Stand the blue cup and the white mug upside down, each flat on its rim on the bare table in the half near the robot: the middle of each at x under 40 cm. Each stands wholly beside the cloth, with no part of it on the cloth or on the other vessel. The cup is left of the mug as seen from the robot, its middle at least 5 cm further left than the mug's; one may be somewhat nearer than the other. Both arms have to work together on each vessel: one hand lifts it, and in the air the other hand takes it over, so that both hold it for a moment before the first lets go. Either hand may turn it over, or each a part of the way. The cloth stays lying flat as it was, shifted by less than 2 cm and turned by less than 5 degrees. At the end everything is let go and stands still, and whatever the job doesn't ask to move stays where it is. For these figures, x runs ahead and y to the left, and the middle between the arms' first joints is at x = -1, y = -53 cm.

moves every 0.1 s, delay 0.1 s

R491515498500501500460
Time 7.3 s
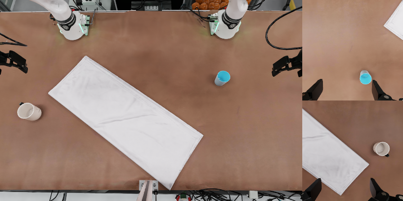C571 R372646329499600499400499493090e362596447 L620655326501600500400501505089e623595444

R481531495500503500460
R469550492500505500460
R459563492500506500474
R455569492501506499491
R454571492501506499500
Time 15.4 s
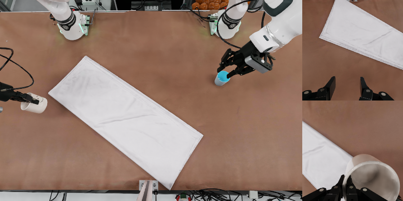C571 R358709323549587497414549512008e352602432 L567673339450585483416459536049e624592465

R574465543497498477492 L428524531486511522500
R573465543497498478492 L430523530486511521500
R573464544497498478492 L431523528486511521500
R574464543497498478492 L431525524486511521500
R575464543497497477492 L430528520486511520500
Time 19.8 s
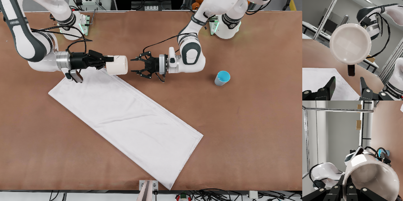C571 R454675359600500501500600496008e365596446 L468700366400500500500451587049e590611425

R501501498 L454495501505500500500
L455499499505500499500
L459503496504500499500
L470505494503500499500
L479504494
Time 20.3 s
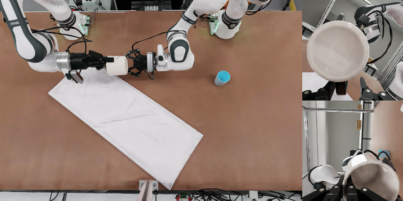C571 R454675359600500501500600496008e365596446 L454697368400499500500449586049e585614425

L488503494
L494502495503499498500
L497501496502499498500
L498500498
L499500498502499499460
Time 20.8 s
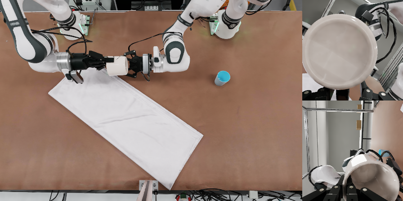C571 R454675359600500501500600496008e365597445 L450698367400499500500449586049e583616424

L499500499502499499460
L499500499502500499460
L499500500502500499471
L499498502501501500484
L499498502501501500484
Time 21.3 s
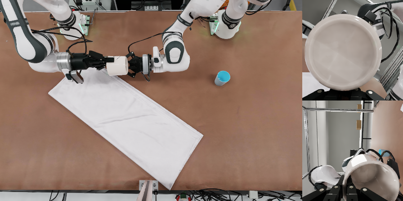C571 R455675359600500501500600496008e365597445 L450698366400500498499448585017e583616424

L499498502501501500484
L499498502
L499498502
L499498502
L499498502
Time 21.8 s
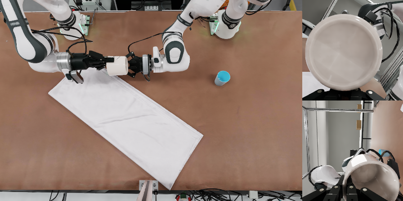C571 R455675359600500501500600496008e365597445 L450698366400500498499447585017e583616424

L499498502
L499498502
L499498502
L499498502
L499498502
L499498502
L499498502
L499499502
R500500502499500500537 L499499502
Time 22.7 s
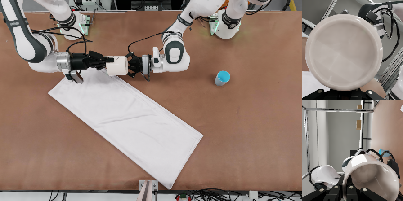C571 R454675359600500501500600496008e365597445 L450698366400500499499446584017e583616424

R500500502499500500537 L500499502
R500500502499500500537 L500499502
R500501501500500501524 L502500498
R499501501500500501510 L504501495
L505501494
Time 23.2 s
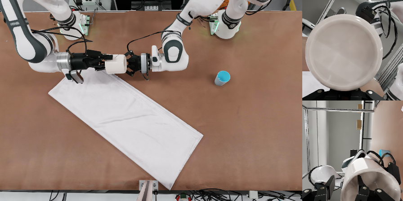C571 R455675359600499501501600495046e365597445 L448698368400500500500446584017e582616424

L505501494
L505501494
R499502501 L504500496
R499502501 L502500499
R499502501
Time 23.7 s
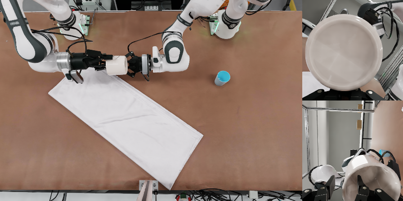C571 R455675359600499501501600495045e365597446 L449698366400500499499446584017e583616424

R499502501
R485502501 L514504508498501496490
R471502501 L528508515497503491490
R455501501 L537516527494505481490
R444499501 L543518537493507474490
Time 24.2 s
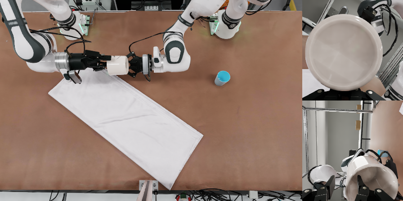C571 R451676358600501501499600495045e364596446 L452701368400505501499448586017e583615425

R445497502 L542517546492507469490
R450495501 L539518554493508467490
R462496504 L534519558493508467490
R471498505 L531520558493507467490
R483499506 L529522556492507468490
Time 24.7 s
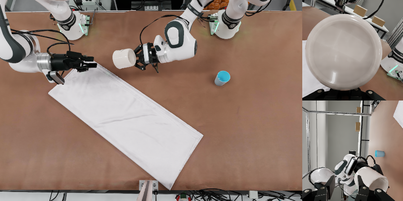C571 R433676357600501499499600494045e361596447 L464711382411544510491461592017e589606435

R491499506 L529524554492507468490
R496499506 L528525551492507468490
R497498506 L528525549492506469490
R497499504 L528526546491506469490
R497499502 L527526543491506471490
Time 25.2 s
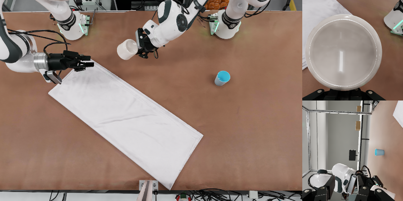C571 R430676358600501501499600495045e360596447 L473723402440579513491477597017e589603445

R498499501 L522518529493503479490
L521520526493503480490
L521524527493504477490
L520530526493504475490
L514534524493504475490
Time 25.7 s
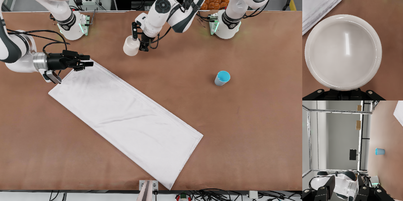C571 R429675359600500501500600495045e360596447 L481734415471595508494490599017e586603450

L505536517494504479490
L499537510494504481490
L494536502495503486490
L493535498496501490490
L492528496497500494490
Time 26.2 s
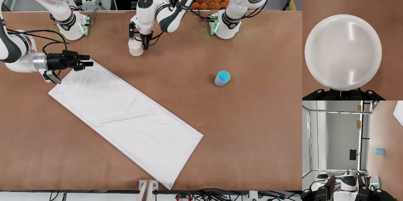C571 R429675359600500501500600495045e360596447 L487745422495600503500497600017e579607452

L493522495497499497490
L494511496498498499490
L493503496
L493498497
L493497497
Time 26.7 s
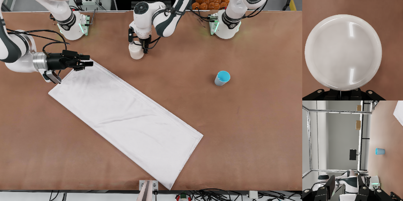C571 R429675359600500501500600495045e360596447 L487754422501600502500498600017e572612451

L493498498
L494498498
L494498498
L496499499
L498501499
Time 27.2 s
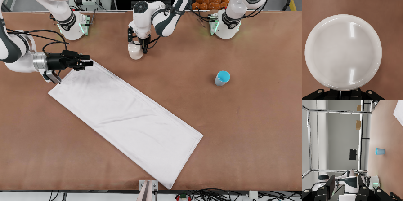C571 R429675359600500501500600495045e360596447 L485753422500600501499499600017e572612452

L499502499
L500502499
L500502499
hold
hold
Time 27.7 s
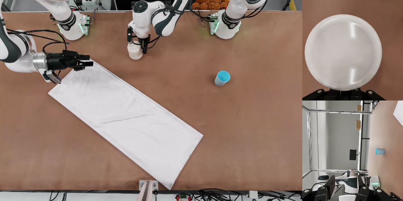C571 R429675359600500501500600495045e360596447 L485753421500600500499500600017e572612452

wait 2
L500502500
L500506500
L500507500
L500509500
L500509500
L500508501
